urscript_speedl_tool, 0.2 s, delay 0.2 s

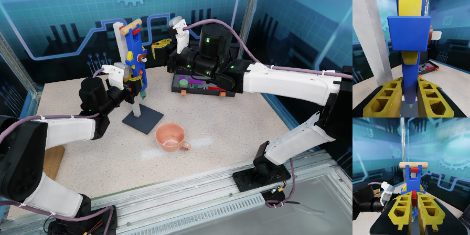R -60 305 544, -86 -3 51, 51 -4 86, 7. L -142 435 570, 51 -1 86, 86 0 -51, 22. Camera 694, 0 75 66, 100 0 0

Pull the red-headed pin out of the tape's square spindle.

speedl(in_tool([-0.121, 0.032, -0.009, -0.08, -0.42, 0.08]), a=5) # right
rq_move(255) # right
speedl(in_tool([0.000, 0.000, 0.000, 0.00, 0.00, 0.00]), a=5) # left
rq_move(255) # left
